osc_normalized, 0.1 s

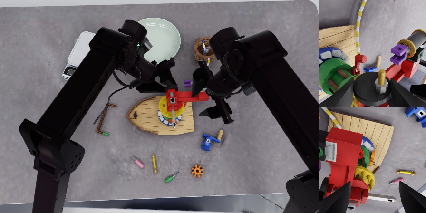R 350 -92 164, -13 37 -92, -95 -30 1, 55. L 411 -16 135, -19 -71 -68, 6 -70 71, 39. Camera 148 13 748, 32 0 -95, 0 -100 0

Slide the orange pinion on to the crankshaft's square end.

[-0.075, -0.016, -0.021, -0.019, -0.030, 0.196, -0.27, 0.000, 0.000, 0.000, 0.000, 0.000, 0.000, 1.00]
